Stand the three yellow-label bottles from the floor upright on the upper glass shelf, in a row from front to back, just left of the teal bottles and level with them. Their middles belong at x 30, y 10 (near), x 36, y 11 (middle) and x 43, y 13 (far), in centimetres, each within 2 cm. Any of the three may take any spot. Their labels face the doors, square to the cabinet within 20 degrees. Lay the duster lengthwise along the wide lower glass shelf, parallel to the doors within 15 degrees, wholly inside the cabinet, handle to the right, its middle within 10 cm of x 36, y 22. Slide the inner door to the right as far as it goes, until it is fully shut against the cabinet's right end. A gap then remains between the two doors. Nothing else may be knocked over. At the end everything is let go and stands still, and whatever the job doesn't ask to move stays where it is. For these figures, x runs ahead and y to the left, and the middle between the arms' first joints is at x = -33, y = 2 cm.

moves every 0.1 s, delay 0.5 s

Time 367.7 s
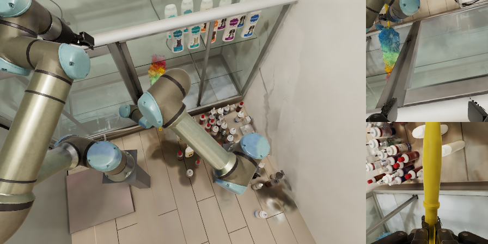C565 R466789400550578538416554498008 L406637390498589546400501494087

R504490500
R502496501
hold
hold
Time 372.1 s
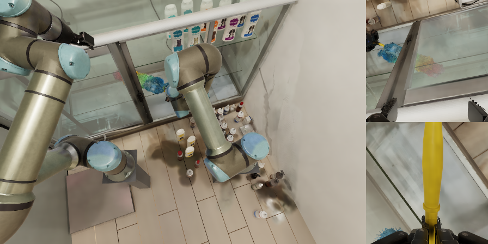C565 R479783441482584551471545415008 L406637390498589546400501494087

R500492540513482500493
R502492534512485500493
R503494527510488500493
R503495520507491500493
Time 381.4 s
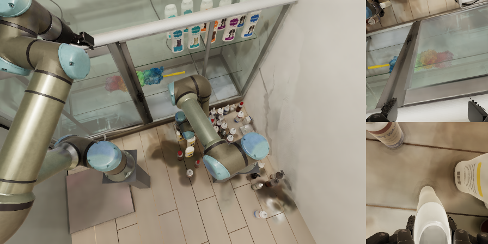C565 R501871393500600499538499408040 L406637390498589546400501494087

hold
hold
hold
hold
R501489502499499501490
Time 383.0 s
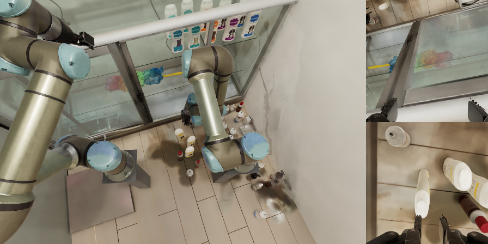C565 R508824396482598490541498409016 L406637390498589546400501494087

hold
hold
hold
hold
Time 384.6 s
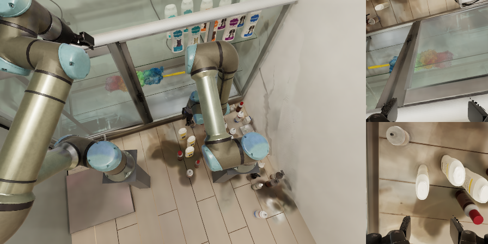C565 R509819395480597490541499409065 L406637390498589546400501494087

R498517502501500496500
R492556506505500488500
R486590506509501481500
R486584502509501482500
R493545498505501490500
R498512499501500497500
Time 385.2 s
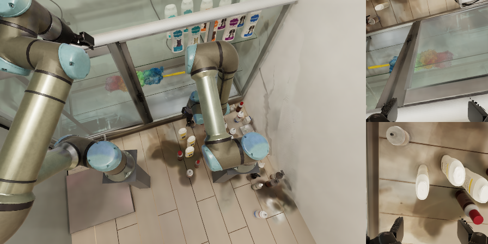C565 R509820395480597490541499409069 L406637390498589546400501494087

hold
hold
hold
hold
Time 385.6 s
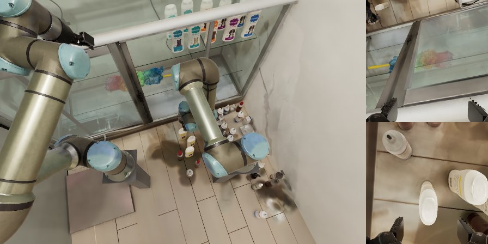C565 R505845396499600499540500408069 L406637390498589546400501494087

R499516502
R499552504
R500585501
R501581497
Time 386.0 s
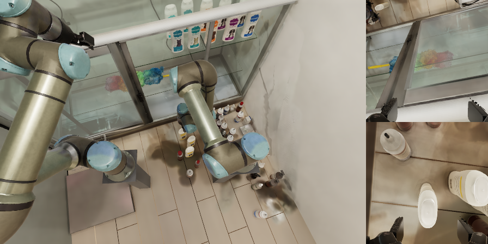C565 R505847396501600500540499408069 L406637390498589546400501494087

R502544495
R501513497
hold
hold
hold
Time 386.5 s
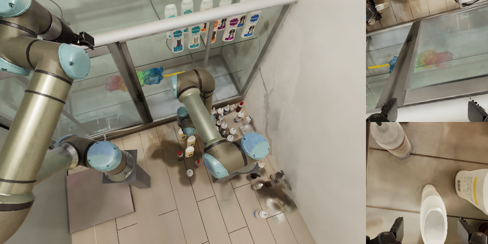C565 R504866397500600500540500408069 L406637390498589546400501494087

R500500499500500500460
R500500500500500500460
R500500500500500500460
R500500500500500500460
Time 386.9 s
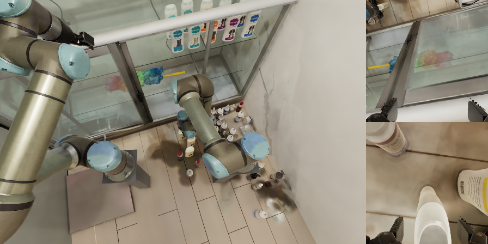C565 R505873396500600500540499408069 L406637390498589546400501494087

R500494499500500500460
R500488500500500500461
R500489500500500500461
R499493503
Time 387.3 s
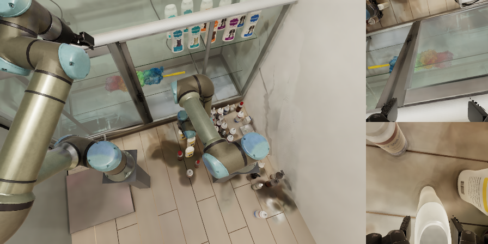C565 R505873396500600500540500408046 L406637390498589546400501494087

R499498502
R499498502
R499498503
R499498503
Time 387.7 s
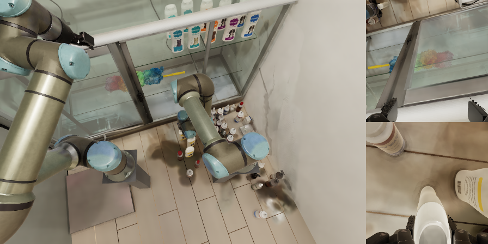C565 R505871396501600499540499408040 L406637390498589546400501494087

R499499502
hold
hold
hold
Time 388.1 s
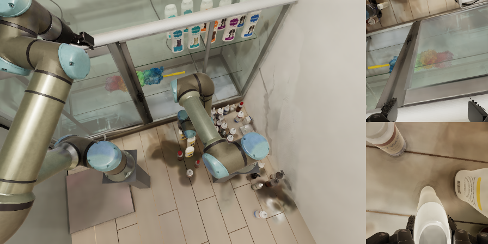C565 R505871396501600499540499408040 L406637390498589546400501494087

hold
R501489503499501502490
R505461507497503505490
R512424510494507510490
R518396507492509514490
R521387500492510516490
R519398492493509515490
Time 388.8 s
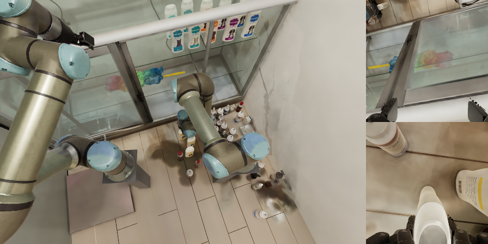C565 R505870396500600499540499408040 L406637390498589546400501494087

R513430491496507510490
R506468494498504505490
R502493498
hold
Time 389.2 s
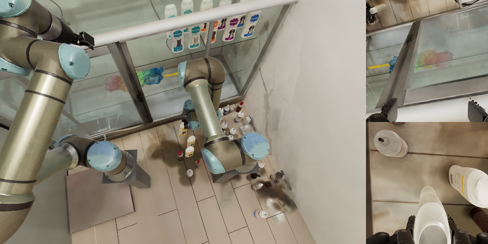C565 R509843399487599492533497406040 L406637390498589546400501494087

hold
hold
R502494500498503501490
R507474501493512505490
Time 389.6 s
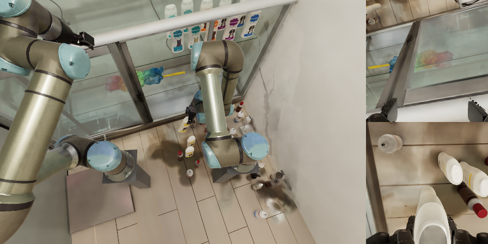C565 R513819397475596489526496403040 L406637390498589546400501494087

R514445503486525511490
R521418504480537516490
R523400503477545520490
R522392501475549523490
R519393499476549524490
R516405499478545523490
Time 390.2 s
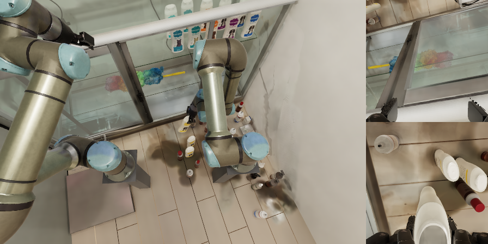C565 R514814397470595486517491402040 L406637390498589546400501494087

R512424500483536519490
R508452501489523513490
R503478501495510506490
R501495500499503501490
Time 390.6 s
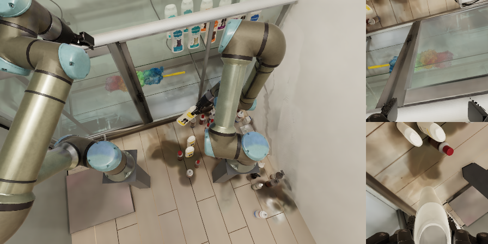C565 R522779397440578486470461413040 L406637390498589546400501494087

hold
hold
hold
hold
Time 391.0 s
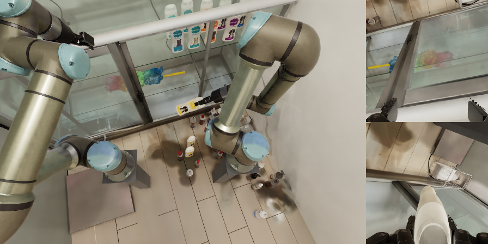C565 R526754397421562500450437440040 L406637390498589546400501494087

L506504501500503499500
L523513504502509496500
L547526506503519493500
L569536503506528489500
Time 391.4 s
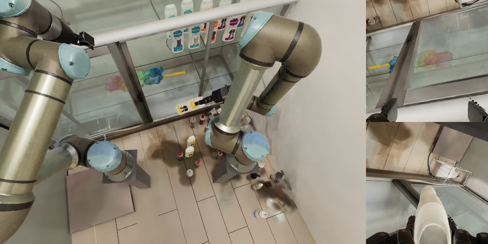C565 R526753397421562501450437441040 L406637390498589546400501494087

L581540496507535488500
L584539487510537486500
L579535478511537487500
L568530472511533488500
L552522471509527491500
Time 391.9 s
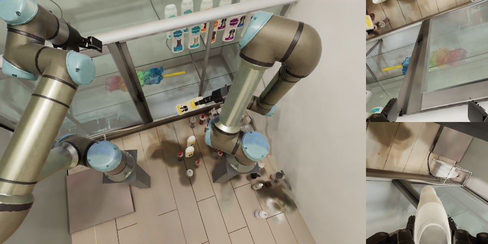C565 R526753397421562501449437441040 L420644392514586548401508514087

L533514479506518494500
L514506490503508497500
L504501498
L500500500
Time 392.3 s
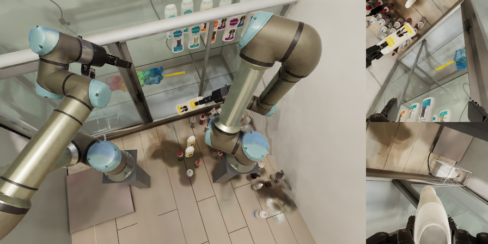C565 R526753397421562502449437441040 L446656387545577546417518553087

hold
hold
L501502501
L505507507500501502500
